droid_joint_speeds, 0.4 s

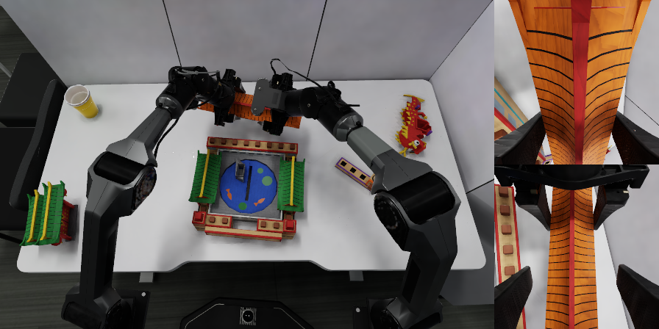R joints 27 118 -95 18 33 -72, 481 -36 177, 49 44 -75, 87 -20 45, 85. L joints -22 135 -121 -20 52 -84, 524 41 123, 32 -42 -85, 88 -21 44, 66. Camera 2 -5 852, 42 2 -91, 1 -100 -2

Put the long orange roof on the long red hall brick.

[0.00, 0.00, 0.00, 0.01, 0.00, 0.00, 0.14, -0.01, 0.00, 0.00, 0.00, 0.00, -0.01, 0.74]
